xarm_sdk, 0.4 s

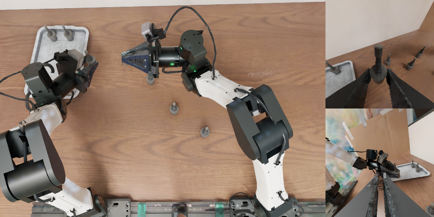R 401 142 239, -3 100 5, 94 5 -32, 14. L 444 273 143, 79 -54 -29, -57 -82 -3, 26. Camera 24 24 895, 33 3 -94, -1 -100 -3
right.set_servo_cartesian([401.1, 142.0, 239.2, -80.7, -70.8, -7.1])
right.set_gripper_position(128)
left.set_servo_cartesian([444.1, 272.9, 142.7, -175.1, -73.0, -39.7])
left.set_gripper_position(230)

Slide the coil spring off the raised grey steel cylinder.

right.set_servo_cartesian([400.3, 155.9, 211.4, -84.9, -36.6, -8.5])
right.set_gripper_position(77)
left.set_servo_cartesian([531.2, 374.1, 112.8, -179.8, -72.6, -16.0])
left.set_gripper_position(139)
